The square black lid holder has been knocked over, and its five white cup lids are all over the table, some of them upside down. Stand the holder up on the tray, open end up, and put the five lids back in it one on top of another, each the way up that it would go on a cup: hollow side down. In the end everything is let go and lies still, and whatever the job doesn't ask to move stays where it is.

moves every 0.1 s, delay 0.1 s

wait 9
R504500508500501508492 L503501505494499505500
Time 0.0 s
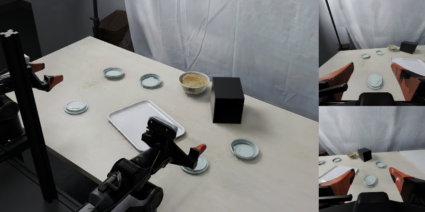C535 R518661444558520579580503440100 L406660535566515574574504433100

R508500516500501516492 L505501510489498510500
R513498524502503521487 L509500515485497514500
R516494528506505522490 L511500519484497514500
R518495532509506522485 L513503523483497514500
R519496534510507521489 L515505525483496514500
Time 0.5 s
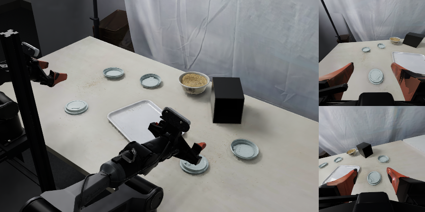C535 R522664452552537577574525438079 L410662541558541570576505435100

R521496536512508520484 L518506530483497514500
R522496537514509519489 L521507533482497514500
R516495526511507512495 L515505523488498509500
R514496523511505510489 L515506524490498508500
R513497524510504509489 L517508528489497508500
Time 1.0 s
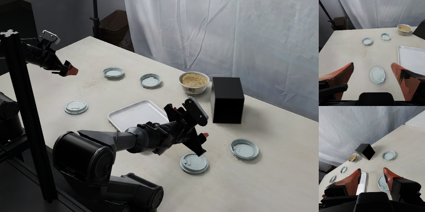C535 R528665465550541576556551435056 L417665553546566560577504437100

R513498526511505510494 L519508532488496508500
R515497527512505509488 L521508534489497507500
R515498526512506509489 L521511535490497507500
R515498527513506510495 L522511536491497507500
R510498520509503506500 L514508524494498505500
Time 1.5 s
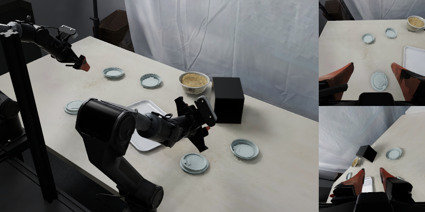C535 R533668475550540577541567438043 L425669567536578551579503439100

R510497520510503506491 L513509525494498504500
R511499522511504507491 L516511529494498504500
R513500526512504508495 L520512535493498504500
R514500527514504509500 L521514535494498504500
R514500527514505509500 L521515535494498503500
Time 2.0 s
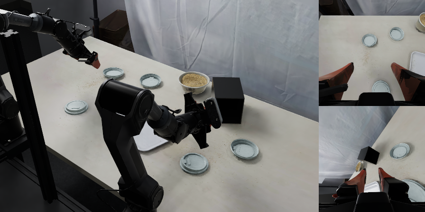C535 R538670483551537578527579445035 L432675580530584545581503441100

R513501528514504508500 L521516535494498503500
R509498520510503505500 L513511524496498502500
R509499519511503505500 L513512523496498502500
R510500520512503506500 L515514526496498502500
R513502524514504508500 L519517532496498502500
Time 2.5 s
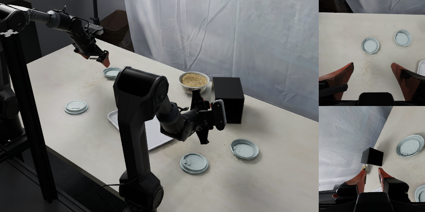C535 R542672492551531580515588456035 L439681592526588540581502442100

R509499518511503505500 L512512522497498501500
R508500518512502505500 L510519518
R509501520513503506500 L510527517
R511503523515503507500 L512533520498499500500
R514504529518503509500 L509522516
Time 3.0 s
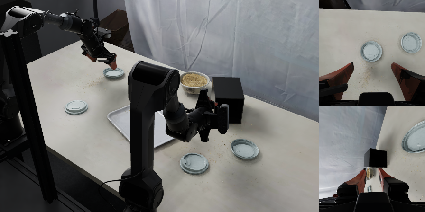C535 R545674499552526582505594467035 L443691598524590537582502443100

R517506532520503509500 L506508510
R513503525516502507500 L504499506
R511501521511501503500 L504496505
R510500520507500500500 L504497504
R510501520505500499500 L503497504
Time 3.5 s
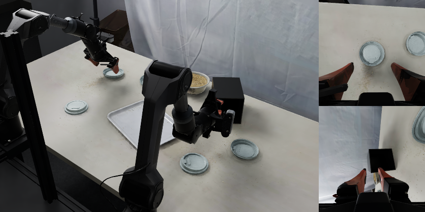C535 R551678509553516583494599484035 L443693600524590537583501444100

R509501518504500499500 L502498503
R508500515504500499500 L501500502
R507499512504500499500
R506499510503500499500
R505499509503500499500
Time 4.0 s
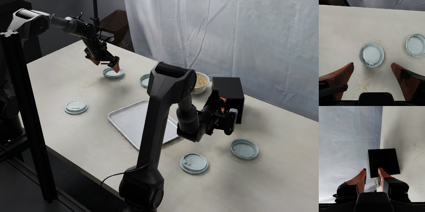C535 R553680514553514584494599487035 L444693601525589537583501444100

R504499510503499499500
R504499510503499499500
R503498508503499499500
R501497505
R500496503
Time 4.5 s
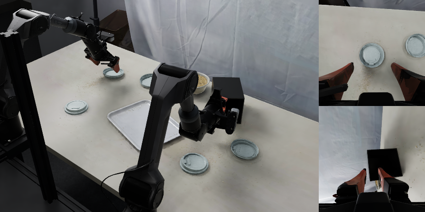C535 R555681516553513584494599488035 L444693601525589538583501444100

R500496503
R500496503
R500496503
R500496502
R500498501
hold
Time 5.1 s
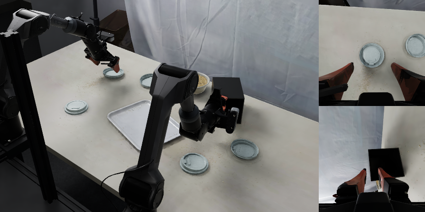C535 R555680517552511584495599490035 L444693601525589538583501444100

hold
hold
R507497510501499499500
R514494520503498498500
R518494524504499497500
R518498522503499498500
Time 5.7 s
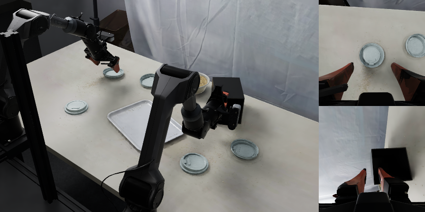C535 R558677524551505586499600495035 L444693601525589538583501444100

R516502519503500498500
R515504518503500498500
R510504511
R505502504
R503500500500501500466
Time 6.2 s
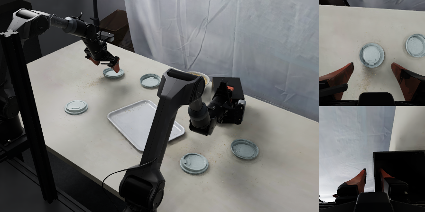C535 R562678529551501586501600499027 L444693601525589538583501444100

R502500499500501500466
R502500499500501500481
R502499499
R502499499
hold
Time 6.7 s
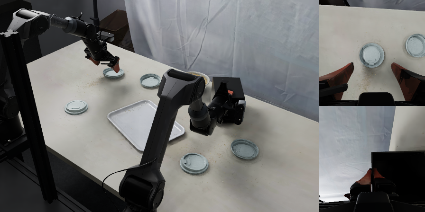C535 R562678529551501586501600498003 L444693601525589538583501444100

R499479500498500498498
R496459500496500497498
R488450499491499491498
R480443498489498485498
R475447497487497481498
R471454497485496481498
